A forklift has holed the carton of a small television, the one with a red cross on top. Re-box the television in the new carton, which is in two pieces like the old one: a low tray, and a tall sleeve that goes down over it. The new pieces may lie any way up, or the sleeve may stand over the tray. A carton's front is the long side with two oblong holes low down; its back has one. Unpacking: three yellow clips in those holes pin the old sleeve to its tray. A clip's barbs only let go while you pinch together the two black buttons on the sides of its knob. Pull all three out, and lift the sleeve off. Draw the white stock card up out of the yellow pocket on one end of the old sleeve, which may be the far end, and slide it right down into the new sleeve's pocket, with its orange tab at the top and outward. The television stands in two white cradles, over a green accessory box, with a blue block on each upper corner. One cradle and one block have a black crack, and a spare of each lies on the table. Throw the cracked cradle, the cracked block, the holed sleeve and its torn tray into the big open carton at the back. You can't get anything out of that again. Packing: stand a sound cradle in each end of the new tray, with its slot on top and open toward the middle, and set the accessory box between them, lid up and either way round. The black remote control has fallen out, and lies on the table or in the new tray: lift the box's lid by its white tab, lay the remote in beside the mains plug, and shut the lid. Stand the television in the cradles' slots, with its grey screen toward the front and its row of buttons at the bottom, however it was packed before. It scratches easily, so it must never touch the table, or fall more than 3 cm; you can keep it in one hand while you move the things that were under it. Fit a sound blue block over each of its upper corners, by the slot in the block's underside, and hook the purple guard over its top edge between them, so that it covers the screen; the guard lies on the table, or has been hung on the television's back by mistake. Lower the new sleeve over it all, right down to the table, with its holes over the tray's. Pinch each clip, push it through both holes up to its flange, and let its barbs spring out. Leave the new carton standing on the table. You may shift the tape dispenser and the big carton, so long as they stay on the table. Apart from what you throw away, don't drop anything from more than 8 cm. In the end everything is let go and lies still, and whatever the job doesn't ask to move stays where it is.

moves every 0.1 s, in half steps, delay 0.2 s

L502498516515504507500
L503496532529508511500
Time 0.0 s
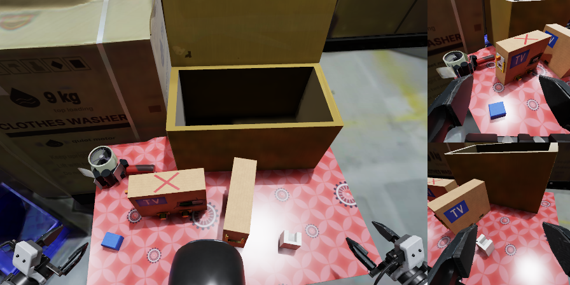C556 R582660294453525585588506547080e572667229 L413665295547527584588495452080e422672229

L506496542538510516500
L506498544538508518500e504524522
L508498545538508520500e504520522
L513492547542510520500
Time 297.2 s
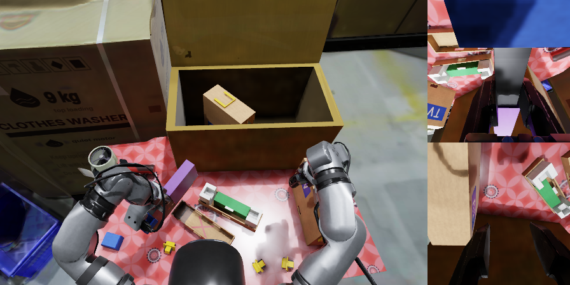C556 R558674329489599511404493471048e554622285 L461682320514596524420496560022e429633282

R504502500 L543494524504532498490e526496524
L543496524506532499490e526488516
L543500528508532501490
L549506525506534501490
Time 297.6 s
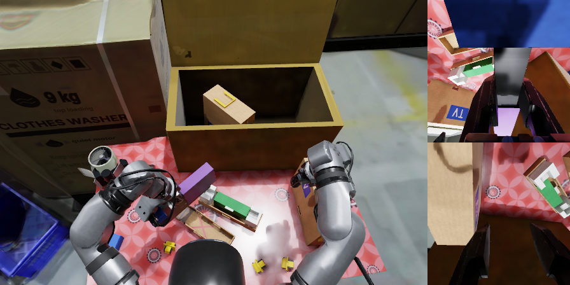C556 R558673328490599511404493473048e553621285 L470682323521596519436499577022e435635288

L555502529508534501490
L559500532510534501490
L559498530512532503490e547478511
L555498529515532505490e547476507
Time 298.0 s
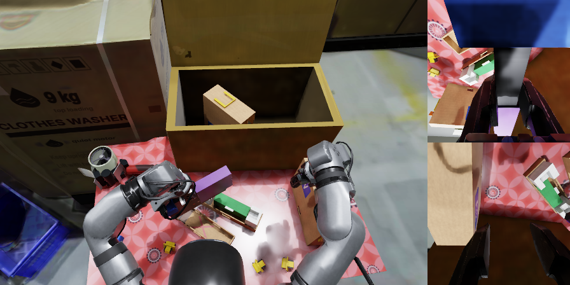C556 R559673328490599510404493472048e553621285 L482684326525596514457498590022e443633292

L548500521513532507490
L546504516509532507490
L540496516511532509490
L536492515511532509490
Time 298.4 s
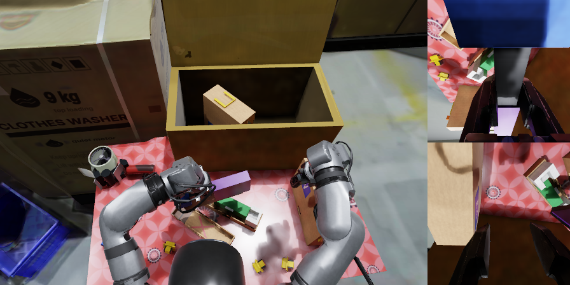C556 R558673328490599510404493472048e553621286 L492685328525596513475494596022e450630294

L529490513509532509490e539476492
L527490511507532509490
L521490512503532508490
L519490510501532508490
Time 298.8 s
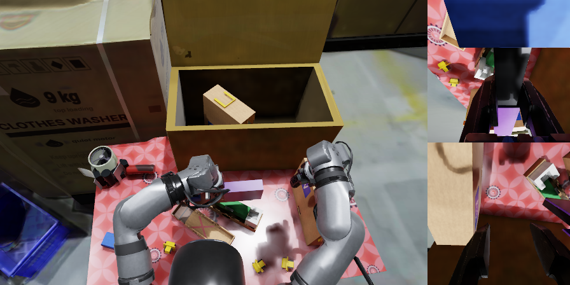C556 R558673329490599510404494472048e553621286 L501684329522597510499490599022e459628294

L512486515503532508490
L510484517501532508490
L504486518499530506490
L502486520499530506490
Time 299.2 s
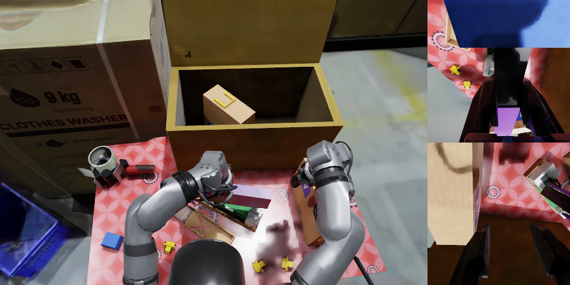C556 R558673329490599511404494472048e553621286 L505684328520598503518493598022e466626294

L496492520497530506490
L496500520497532506490
L492506521499520506490
L488504519504510504490
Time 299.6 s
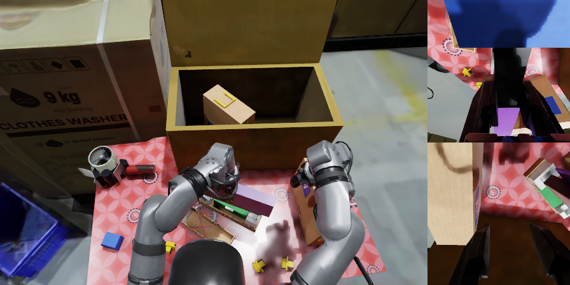C556 R558673329490599511404494472048e553621286 L509684328518598494539499592022e471628294

L486504517504502504490
L485508513504502504490
L487510515
L487504515e510498497
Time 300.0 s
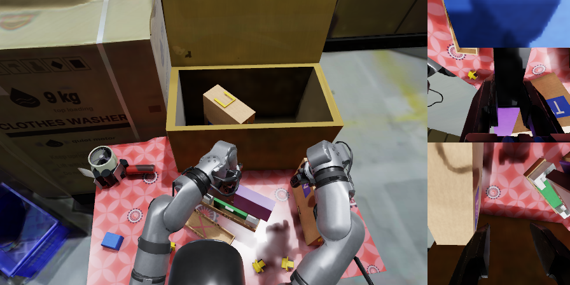C556 R558673329490599511404494472048e553621286 L509686329516598490547501588022e474632295

L487502513e510496495
L489496513
L489492515
L489492513
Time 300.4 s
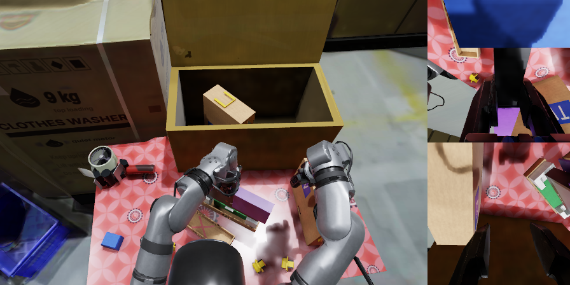C556 R558673329490599511404494472048e553621286 L509688329514598490549502587022e475632295

L491490513
L491490513
L489490513
L489490515
L489490515
L489490515
L489490515
L489490515
L493492511
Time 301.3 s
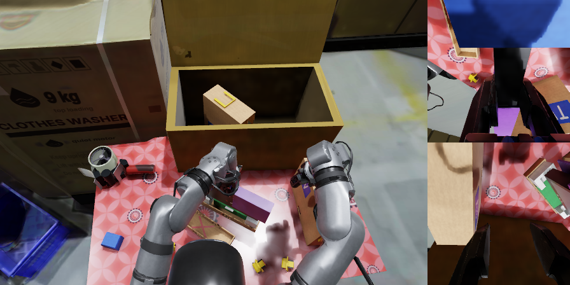C556 R558673329490599511404494472048e553621286 L508688330515598491548501588022e475632295

L493492511
L493492509
L493494509
L493494509
L493494509
L493494509
L493494509
L493494509
L493494509
L493494509
L493494509
L493494509
L493494509
L493494509
L493494509
L493494509
L491500509
L491504509
L491504509
L491504509
L491502509
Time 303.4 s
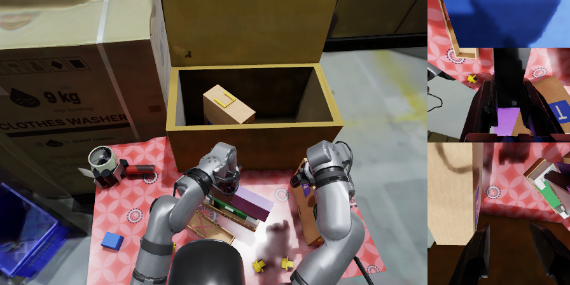C556 R558673329490599511404494472048e553621286 L508688330514599491548501588022e475632295

L491504509
L491506507
L491504507
L491502507
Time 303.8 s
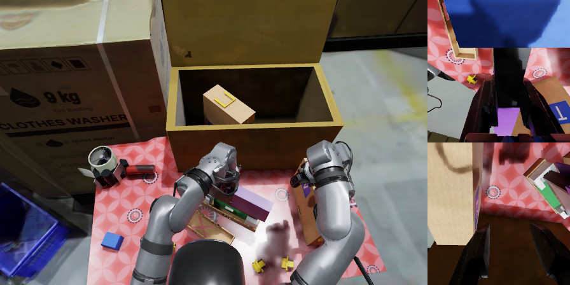C556 R558673329490599511404494472048e553621286 L509689330515599492548500588022e475632295

L491500509
L491500509
L491498509
L491498509
L491498509
L491498509
L491500509
L491500509
L491500509
L491500507
L491498507
L491498507
L491498509
L491498509
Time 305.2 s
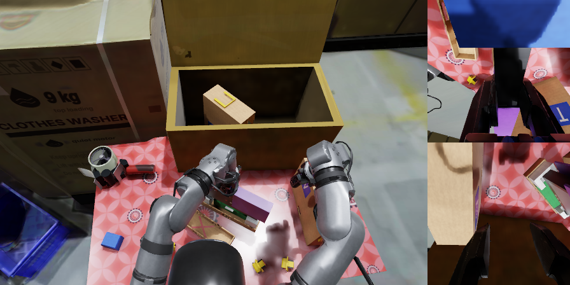C556 R558673329490599511404494472048e553621286 L508689330515599491548501588022e475632295

L491498509
L491498509
L491498509
L491498509
L491498509
L491498509
L491498509
L493498507
L495498507
L496498504
L498498504
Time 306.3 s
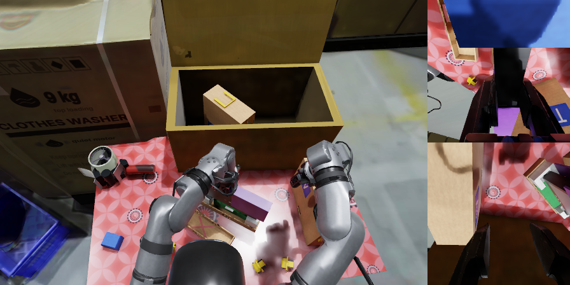C556 R558673329490599511404494472048e553621286 L508689330514599492547500588022e475632295

hold
hold
hold
hold
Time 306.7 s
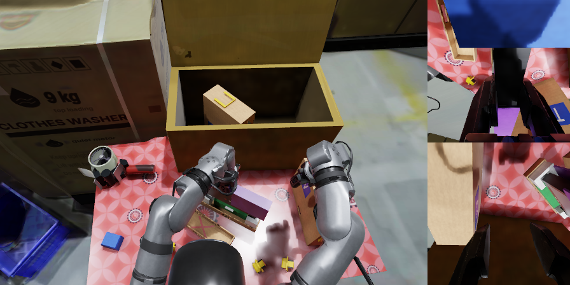C556 R558673329490599511404494472048e553621286 L508689331515599493547500588022e475632295

L498504498
L498508496
L498514496
L498514498
L498512500
L498514498
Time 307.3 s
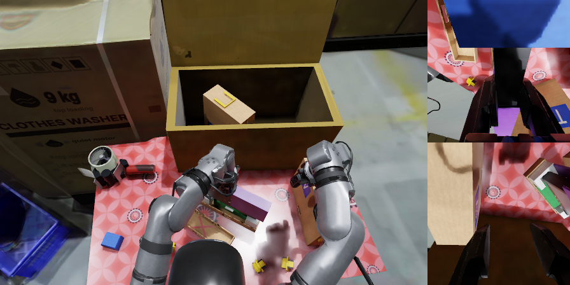C556 R558673329490599511404494472048e553621286 L507690330515599492547500588022e475632295

L498514500
L498512500
L498514498
L500514498
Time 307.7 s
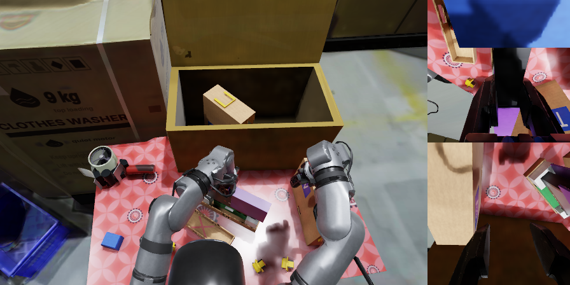C556 R558673329490599511404494472048e553621286 L507692331515599492547500588022e475633295

L500514498
L500514498
L500516498
L500514498
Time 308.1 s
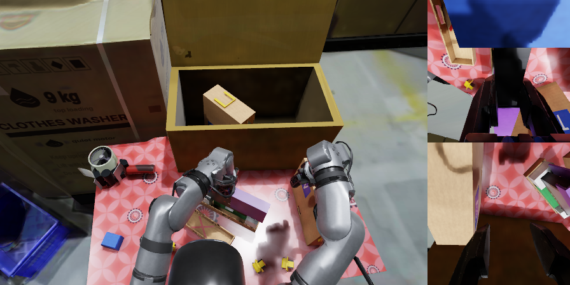C556 R558673329490599511404494472048e553621286 L507695331515599492546500589022e474634296

L500510498
L502506498
L500506498
L500506498
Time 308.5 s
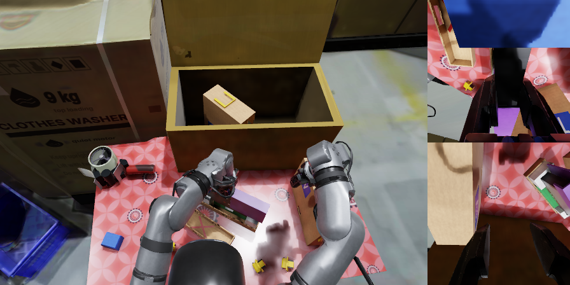C556 R558673329490599511404494472048e553621286 L507696331515599493546500589022e474635296

L502506498
L500504498
L500504498
L500506498
L500506498
L500504498
L500506498
L500506498
L500504498
L500504498
L500506498
L500506498
L500504498
L500504498
L500506498
L500506498
L500504498
L500504498
L500506498
L500506498
L500504498
L500504498500502502525
L500506498500502502525
L500506498498502502519
L500504498
L500506496
L497508494
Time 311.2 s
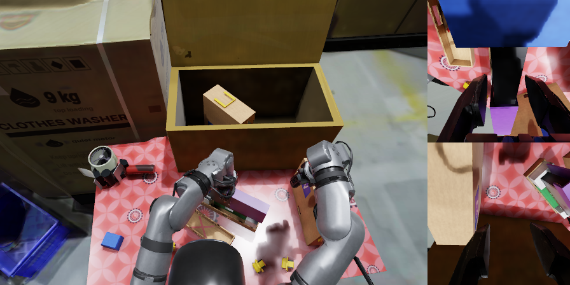C556 R558673329490599511404494472048e553621286 L508695331515599493547499588045e475635296

L497508494
L497508494
L497508494
L497508494
L500506496
L500506496
L500506496
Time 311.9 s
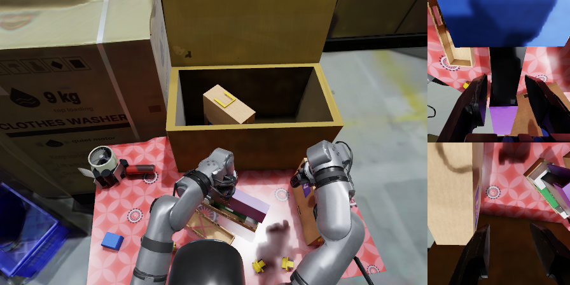C556 R558673329490599511404494472048e553621286 L508695331515599493547499588045e475635296

L498504496
L498504496
L498506496
L498504498
hold
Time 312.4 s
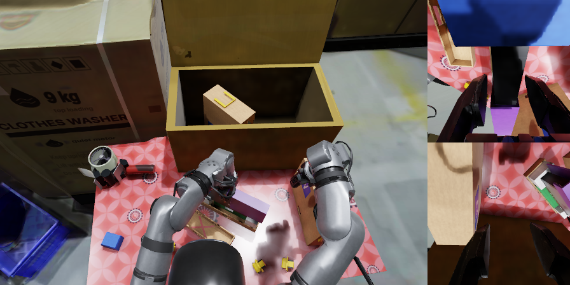C556 R558673329490599511404494472048e553621286 L508696331515599492547500588045e475635296

L498504498
L498504498
L498504498
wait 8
L496474502
L492446505
R474500501498486496500 L493426507
R446500499495470494500 L494422505502498496500
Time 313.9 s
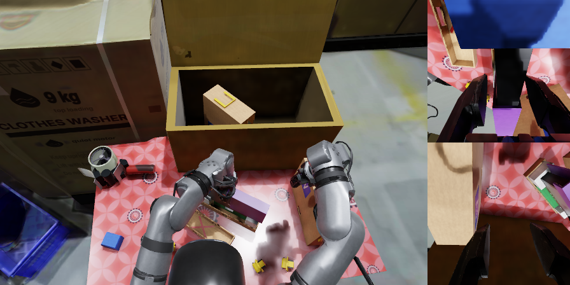C556 R558673329490599511404494472048e553621286 L507695330513599491547501588045e475634296

R425500497493460493500 L497440486501490494500
R419500494493458493500 L497456468501482494500
R421500492495458492500 L481492448500476500500
R423502489495458492500 L466518437501472506500
